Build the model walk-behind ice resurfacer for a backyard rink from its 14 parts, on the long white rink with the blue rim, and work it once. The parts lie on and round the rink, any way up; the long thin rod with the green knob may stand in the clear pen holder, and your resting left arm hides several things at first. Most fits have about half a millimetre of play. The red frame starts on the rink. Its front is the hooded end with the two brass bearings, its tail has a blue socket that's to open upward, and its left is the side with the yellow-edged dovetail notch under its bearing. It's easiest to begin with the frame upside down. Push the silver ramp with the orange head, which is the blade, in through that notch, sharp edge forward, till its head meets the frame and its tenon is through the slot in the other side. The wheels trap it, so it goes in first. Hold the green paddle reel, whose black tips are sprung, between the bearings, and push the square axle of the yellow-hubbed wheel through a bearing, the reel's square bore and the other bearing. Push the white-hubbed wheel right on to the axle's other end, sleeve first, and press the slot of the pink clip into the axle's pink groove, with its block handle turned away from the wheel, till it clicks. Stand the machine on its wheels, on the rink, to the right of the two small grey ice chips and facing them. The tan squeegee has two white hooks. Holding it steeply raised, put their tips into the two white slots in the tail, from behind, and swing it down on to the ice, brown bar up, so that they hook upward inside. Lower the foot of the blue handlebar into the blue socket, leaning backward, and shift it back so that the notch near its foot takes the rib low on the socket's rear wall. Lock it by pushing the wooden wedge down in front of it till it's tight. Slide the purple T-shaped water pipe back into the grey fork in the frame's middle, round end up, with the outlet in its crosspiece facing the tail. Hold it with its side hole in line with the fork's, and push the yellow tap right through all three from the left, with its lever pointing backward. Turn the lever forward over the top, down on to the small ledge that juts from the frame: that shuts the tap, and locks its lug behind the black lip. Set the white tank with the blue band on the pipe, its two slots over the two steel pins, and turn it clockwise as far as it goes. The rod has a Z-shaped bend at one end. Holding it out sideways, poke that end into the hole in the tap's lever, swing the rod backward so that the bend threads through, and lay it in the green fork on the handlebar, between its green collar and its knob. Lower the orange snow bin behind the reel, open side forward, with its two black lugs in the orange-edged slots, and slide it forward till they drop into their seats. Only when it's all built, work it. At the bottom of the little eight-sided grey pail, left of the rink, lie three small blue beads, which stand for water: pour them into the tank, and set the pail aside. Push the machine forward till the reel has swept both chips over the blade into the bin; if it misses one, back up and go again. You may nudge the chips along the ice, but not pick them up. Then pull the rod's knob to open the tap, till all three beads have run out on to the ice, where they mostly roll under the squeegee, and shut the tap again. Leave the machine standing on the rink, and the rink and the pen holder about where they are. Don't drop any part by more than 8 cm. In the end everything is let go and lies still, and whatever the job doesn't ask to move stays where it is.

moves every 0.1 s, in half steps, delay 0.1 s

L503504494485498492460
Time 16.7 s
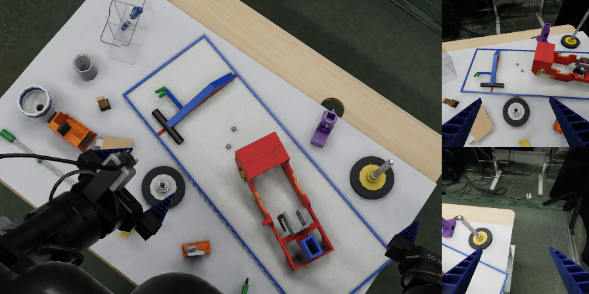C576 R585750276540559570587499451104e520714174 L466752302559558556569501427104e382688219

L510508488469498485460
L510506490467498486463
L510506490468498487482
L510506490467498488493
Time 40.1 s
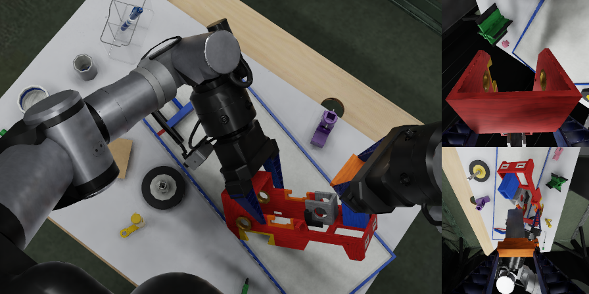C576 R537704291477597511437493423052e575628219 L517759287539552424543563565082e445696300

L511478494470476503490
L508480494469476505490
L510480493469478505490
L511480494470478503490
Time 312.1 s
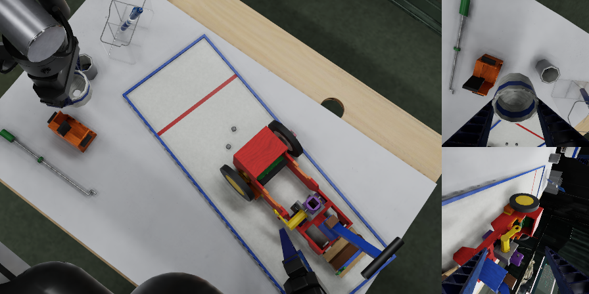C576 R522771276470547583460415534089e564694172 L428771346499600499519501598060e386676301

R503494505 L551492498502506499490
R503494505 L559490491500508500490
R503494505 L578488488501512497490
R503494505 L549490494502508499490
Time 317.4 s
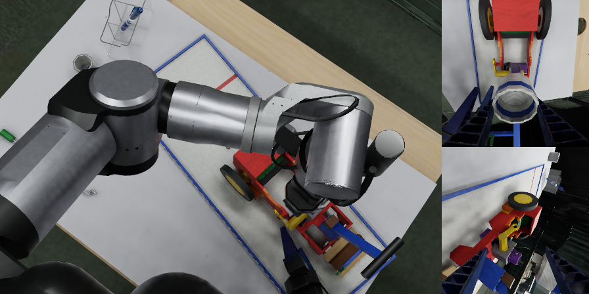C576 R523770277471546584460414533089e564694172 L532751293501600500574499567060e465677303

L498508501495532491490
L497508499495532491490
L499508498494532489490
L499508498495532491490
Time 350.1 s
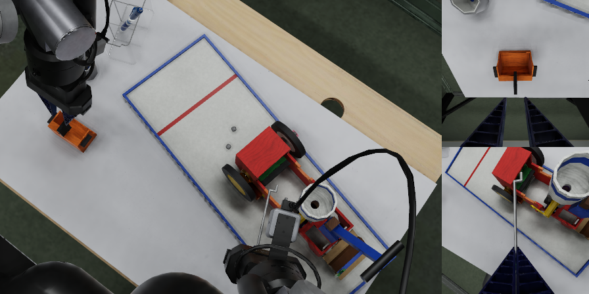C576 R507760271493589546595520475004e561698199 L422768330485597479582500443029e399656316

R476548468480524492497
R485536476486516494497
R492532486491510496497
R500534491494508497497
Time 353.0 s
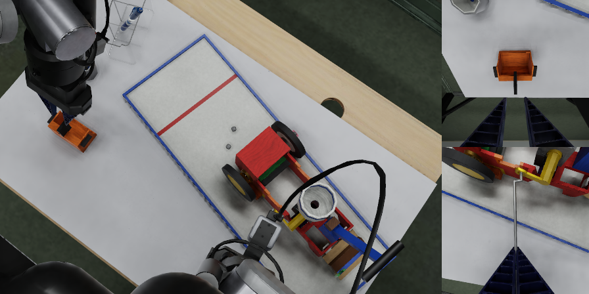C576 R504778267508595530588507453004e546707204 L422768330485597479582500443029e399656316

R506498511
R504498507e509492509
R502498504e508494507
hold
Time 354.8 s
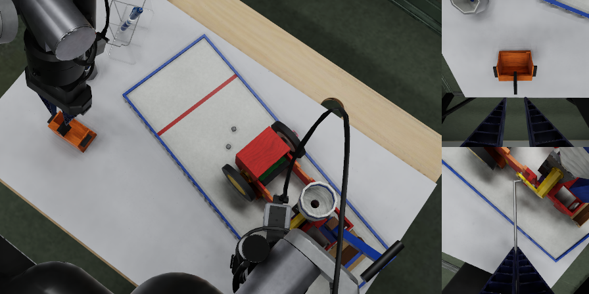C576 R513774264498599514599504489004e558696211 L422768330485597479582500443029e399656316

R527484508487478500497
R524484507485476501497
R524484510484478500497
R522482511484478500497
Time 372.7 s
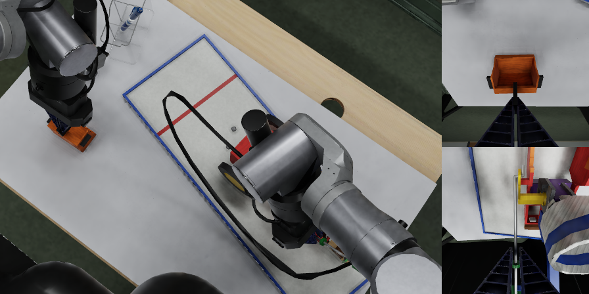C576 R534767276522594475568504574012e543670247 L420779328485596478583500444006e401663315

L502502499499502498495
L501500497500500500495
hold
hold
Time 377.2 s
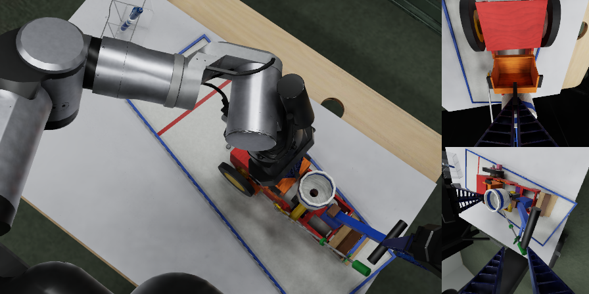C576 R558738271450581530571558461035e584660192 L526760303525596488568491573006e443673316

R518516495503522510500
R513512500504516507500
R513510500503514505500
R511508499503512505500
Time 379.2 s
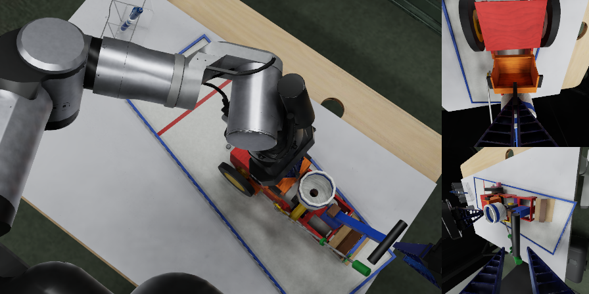C576 R563743270450574545554567450035e583663184 L526760303525596488568491573006e443673316

R489518508
R492514506
R495514507
R492514506
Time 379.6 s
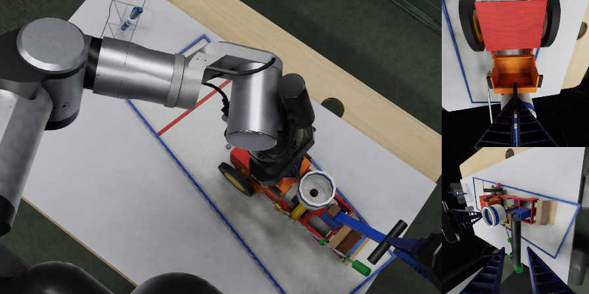C576 R561746272450574545555567450035e583666186 L526760303525596488568491573006e443673316

R494514506
R493512504
R495510503
R496508502
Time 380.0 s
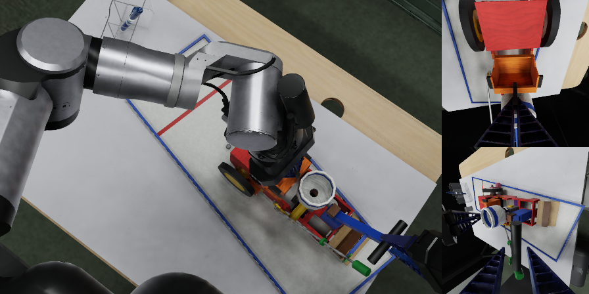C576 R559748273450574545555567450035e582667187 L526760303525596488568491573006e443673316

R498506501499500503464
R500502500501500502464
R499500498500500500479
R499500498500500500486
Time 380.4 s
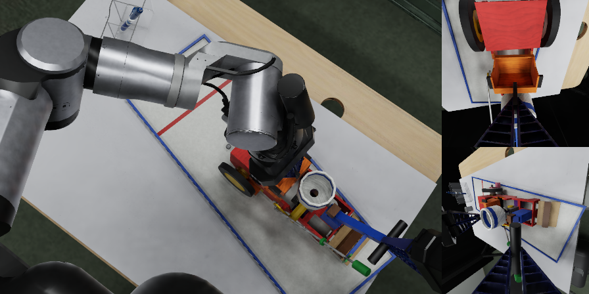C576 R559749274450574545554568450015e582668188 L526760303525596488568491573006e443673315

R500500500500500500486
R500500500500500500486
hold
R500498500
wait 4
L499504498
L501508497
L501512497
L497512499
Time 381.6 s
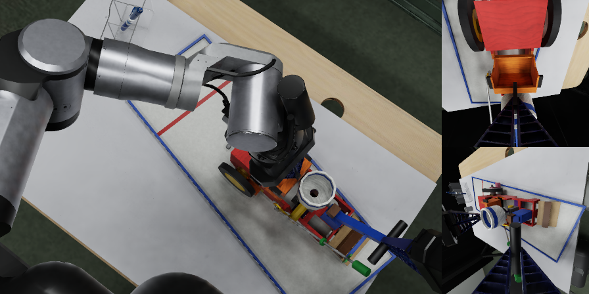C576 R559749274450574545554568450015e582668187 L526761303525596488568491573006e443674315

L497510499
L497506499497500499495
L497504499
L499504503496500505494
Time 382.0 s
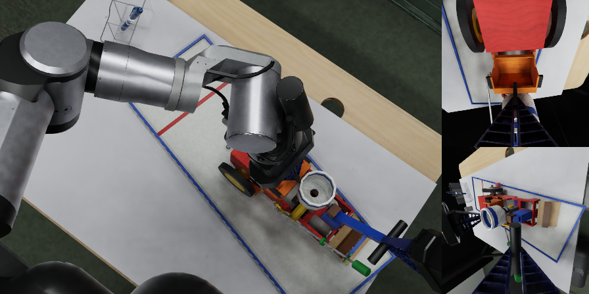C576 R559749274450574545554568450015e582668187 L526762302525596487568492573006e444675315

L502504504493500508495
L503504505493500508495
L503504505492500506495
L502506504496500505495
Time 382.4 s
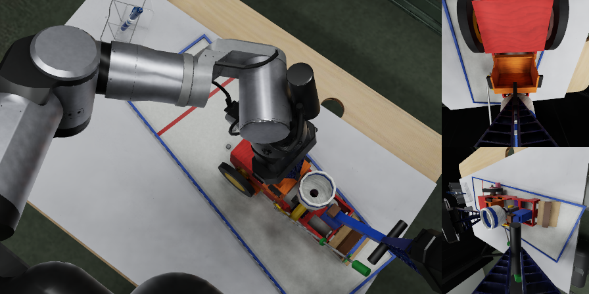C576 R559749274450574545554568450015e582668187 L526763303521596483568498573006e447675314

L501510502
L500512500
L498512501
L498514501
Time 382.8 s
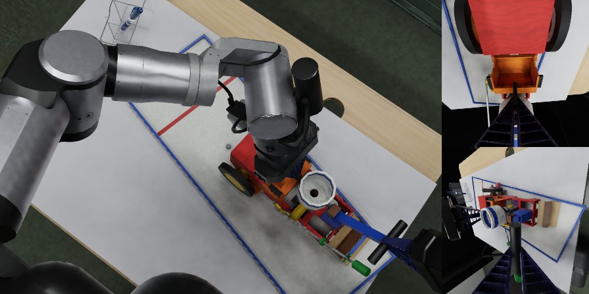C576 R559749274450574545554568450015e582668187 L527765303520596482568500573006e449676313

L498514501
L498512501
L498512501
L500512500
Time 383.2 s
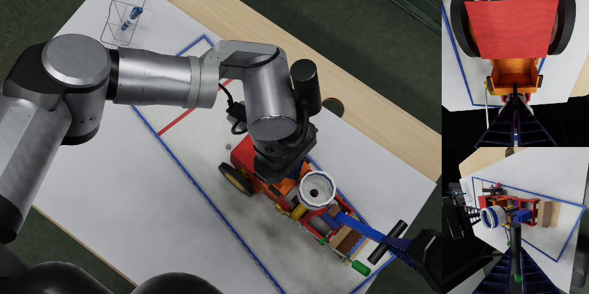C576 R559749274450574545554568450015e582668187 L527767303520596481568500573006e449677312

L500512500
L498512501
L498514501
L498512501
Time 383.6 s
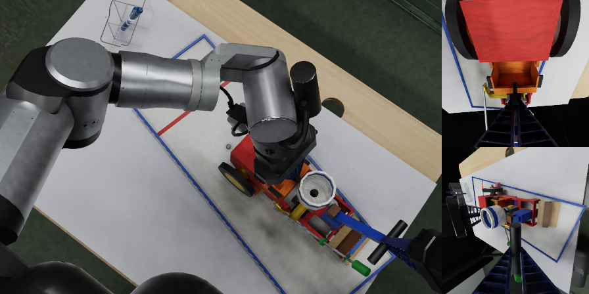C576 R559749274450574545554568450015e582668187 L527769303520596481568500573006e450678311

L498512501
L498512501
L498512501
L498512501
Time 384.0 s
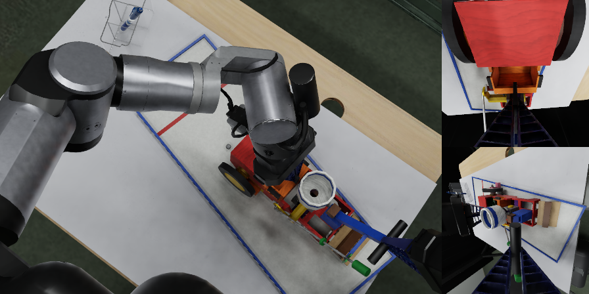C576 R559749274450574545554568450015e582668187 L527772303520596481568500573006e450679310

L498514501
L500512500
L500512500
L498512501
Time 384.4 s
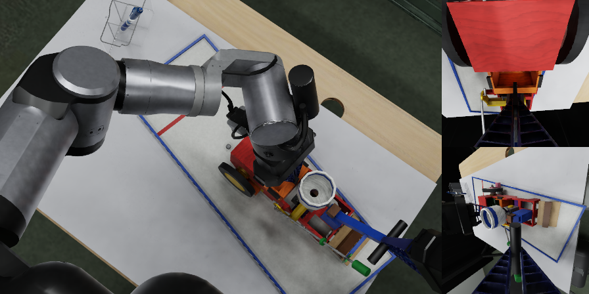C576 R559749274450574545554568450015e582668187 L527774303520596481568500573006e451680309

L498512501
L498506501
hold
hold
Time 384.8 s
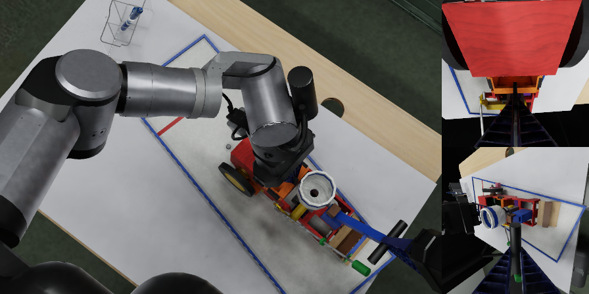C576 R559749274450574545554568450015e582668187 L527775303520596481568500573006e451681309

hold
L500504500
L500504500
L498504501
L496502505
L494502506
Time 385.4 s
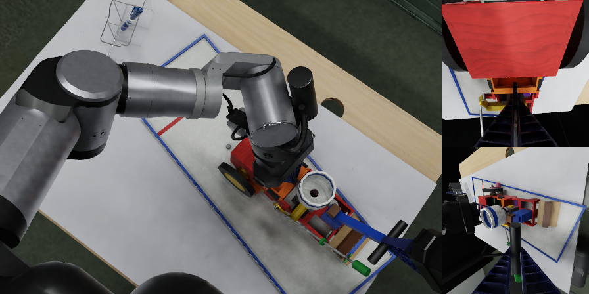C576 R559749274450574545554568450015e582668187 L527776303520596482568500573006e451681309

L492500506
L492500506
L494500506
hold
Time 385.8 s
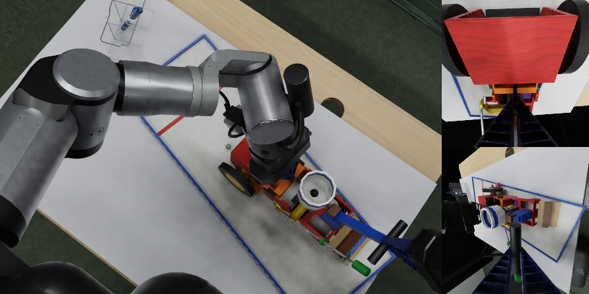C576 R559749274450574545554568450015e582668187 L525776305519596482568500573006e451681309

L498502501
L500504500
L500506500
hold
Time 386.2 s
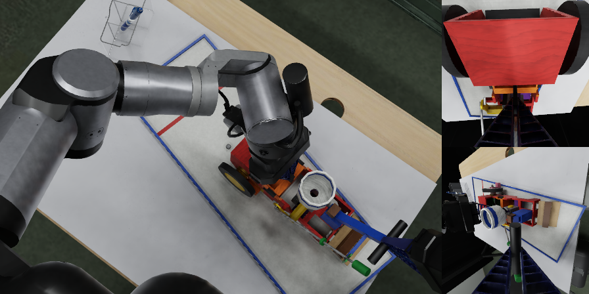C576 R559749274450574545554568450015e582668187 L525777305520596482568500573006e450682309

hold
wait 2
L500500500499498498514
L500500500499498498513
L500500500500500500509
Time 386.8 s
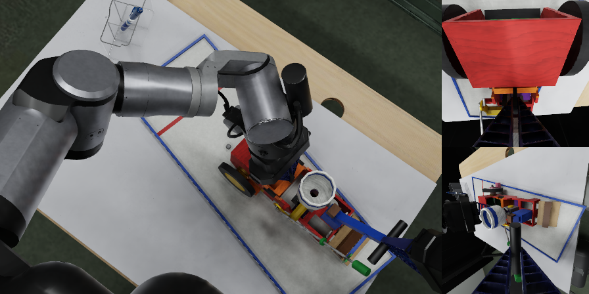C576 R559749274450574545554568450015e582668187 L525777305520596482568500574017e450681309

hold
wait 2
L485458510503502501500
L472418520504502503500
L460430528512506505540
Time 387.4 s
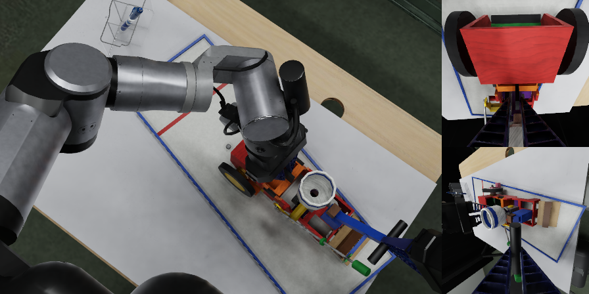C576 R559749274450574545554568450015e582668187 L522772306519597482568500574017e447679311

L451458524516510509540
L442476524517510511525
L444486527517510511506
L438500528518510513500
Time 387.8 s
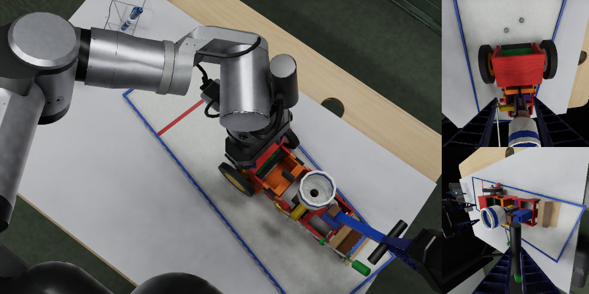C576 R559749274450574545554568450015e582668187 L512763313512599493572496570057e440671317

L440504527517508511500e469498505
L440506527519508510500e468502504
L439510526518508513500
L439510526518510513500
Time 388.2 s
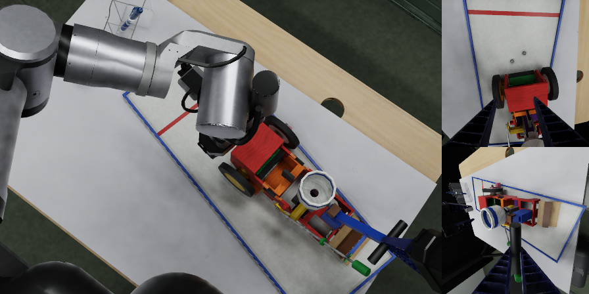C576 R559749274450574545554568450015e582668187 L500764320503600507576493564057e434670318

L438510528517510511500
L435512528518510513500
L436512525518508513500
L438512524517508511500
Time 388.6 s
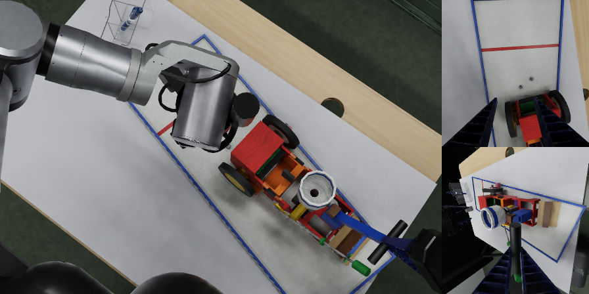C576 R559749274450574545554568450015e582668187 L487766327495598521581491558057e430669319

L435512528518508513500e470512495
L437512527516508514500e472514494
L440512523516508512500
L436512529520510512500
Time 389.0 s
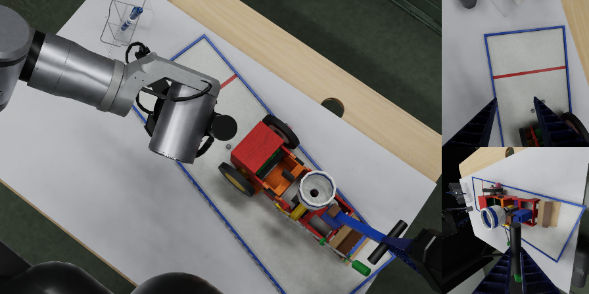C576 R559749274450574545554568450015e582668187 L474769333488593535585491552057e425670319

L436514525518508513500
L435514523516508512500
L435512528518508513500
L436512525518508513500
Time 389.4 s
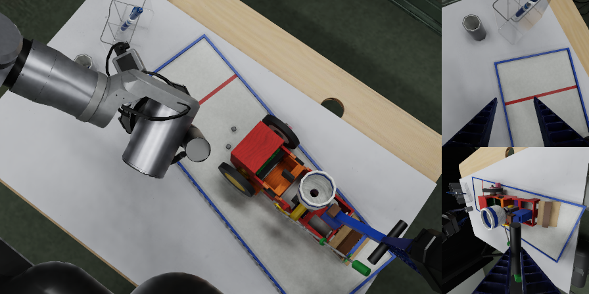C576 R559749274450574545554568450015e582668187 L462771340483586549589492545057e420671318

L438512524517508511500e471520488
L434514529518508513500e467522486
L436516525516506514500
L437518527516506514500
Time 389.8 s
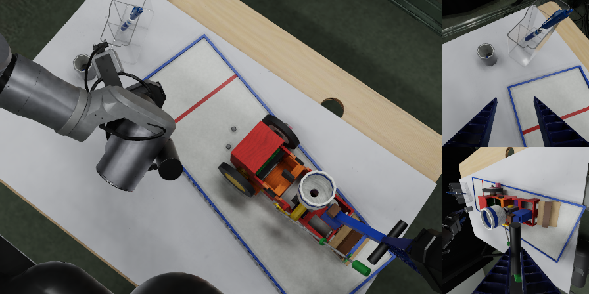C576 R559749274450574545554568450015e582668187 L449773347480576562592494538057e415674316

L435522528517508511500
L440522523516508512500
L459516513509504509500
L473518510507502505500
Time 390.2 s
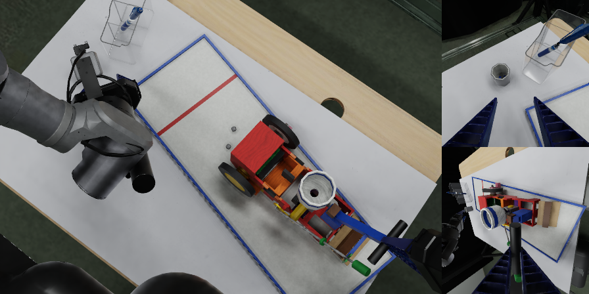C576 R559749274450574545554568450015e582668187 L438777352477566571595498532057e412678314

L474522511507502505500
L472522508507502505500
L480516509506502503500e491520487
L482514505e489516488
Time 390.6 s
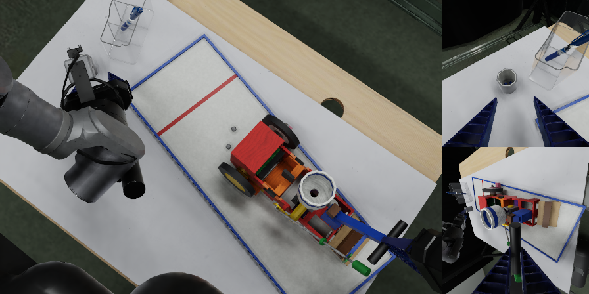C576 R559749274450574545554568450015e582668187 L433780355477561576595499530057e412681312

L486512503503500501500
L489510506504502503500
L490510503
L488508504504502503500
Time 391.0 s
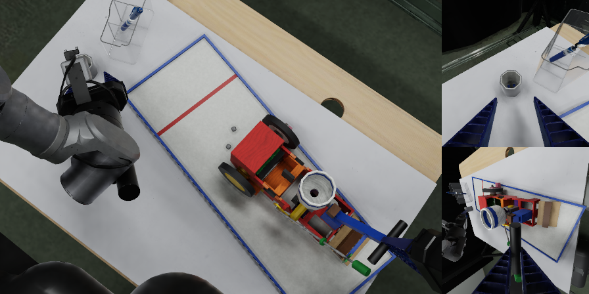C576 R559749274450574545554568450015e582668187 L431783356477559577596500529057e411684310

L490508503
L491508500
L496504500
hold
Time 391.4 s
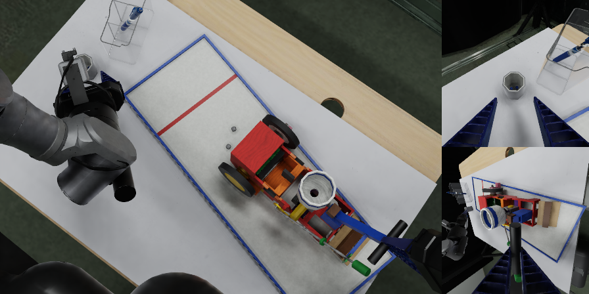C576 R559749274450574545554568450015e582668187 L429784357477558578596500528057e411685309

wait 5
L497504506500502500500
L495510512500506500500
L492510515501506502500
L491510516501506502500
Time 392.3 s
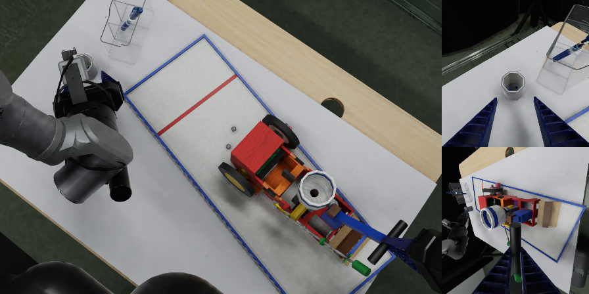C576 R559749274450574545554568450015e582668187 L429785358479558579597500526057e411685309

L493510517500506500500
L492510515
L493508517
L494508514
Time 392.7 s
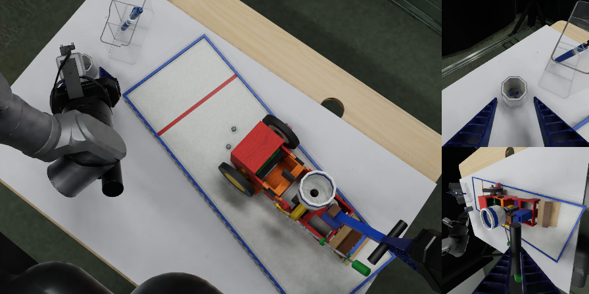C576 R559749274450574545554568450015e582668187 L428788361482558579597500523057e411685309

L495508512
L497508511
L497506511
L497506511
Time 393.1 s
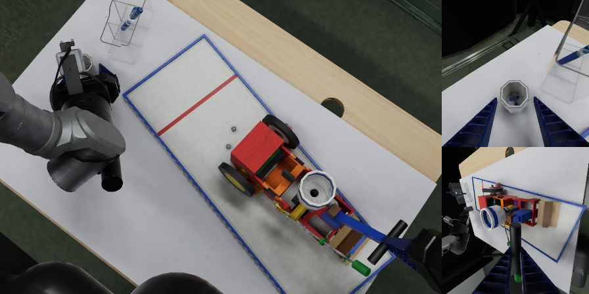C576 R559749274450574545554568450015e582668187 L427789364482558579597500523057e411686308

L497506511e496510493
L498504505e496508493
L497500504500500500460
L501500502500500500460
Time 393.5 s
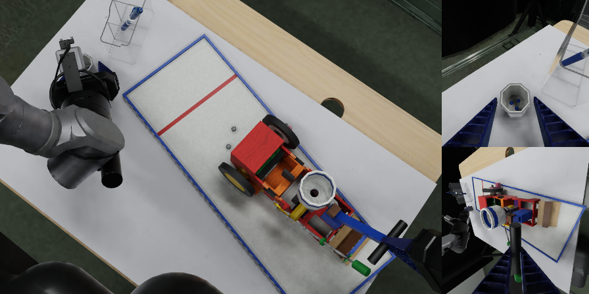C576 R559749274450574545554568450015e582668187 L427791365481558579597500523050e411688307

L499498503503500501460
L499498503503500501463
L498500501500500500463
L498500501500500500463
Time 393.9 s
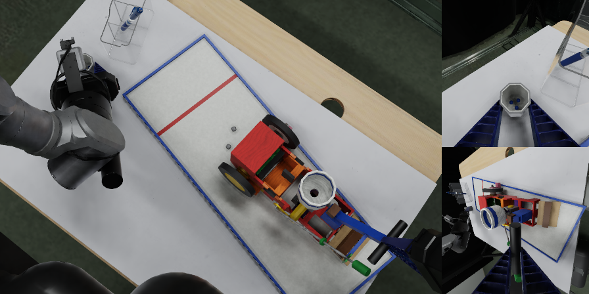C576 R559749274450574545554568450015e582668187 L427791365482557580597500522038e411686308

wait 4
L504454498498498501490
L509408495497498499490
L539398484494496492490
L559410466487494489490
L578424459484494486490e490458515
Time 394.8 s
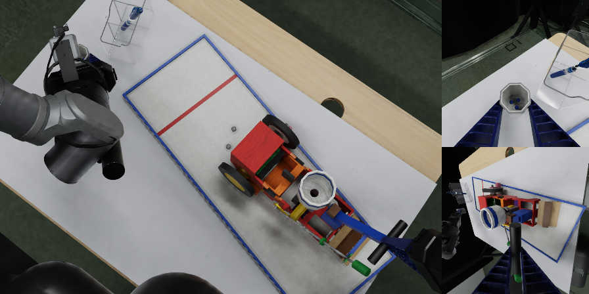C576 R559749274450574545554568450015e582668187 L429774363479561577597500526038e406676312

L583432456484492486490e498472510
L577454452484490488490
L570466461487492489490
L566474463487494489490
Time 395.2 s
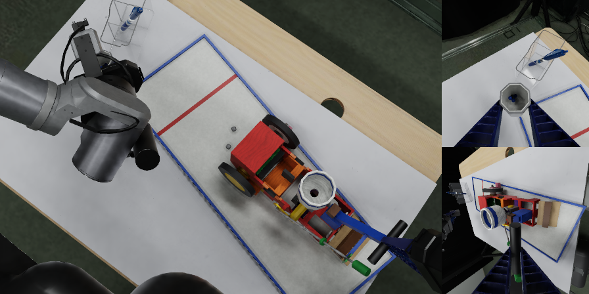C576 R559749274450574545554568450015e582668187 L443763354479571568594496533038e406670315

L542484480492496493490
L543486479492496493490
L553484467489492492490
L569480463487492489490
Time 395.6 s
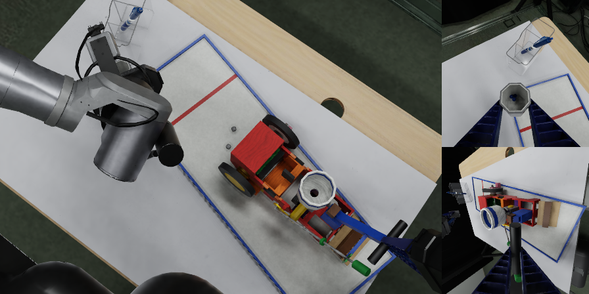C576 R559749274450574545554568450015e582668187 L453760348480577561592494538038e410670316

L542486477492496493490
L542486480492496493490
L552486466486492491490
L567480464487492489490
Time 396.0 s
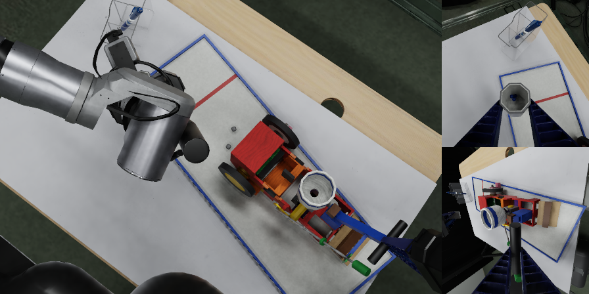C576 R559749274450574545554568450015e582668187 L462757341482583553590492543038e416671317

L540486481494496494490
L540488481493496495490
L549486469487492493490
L565480465487490489490
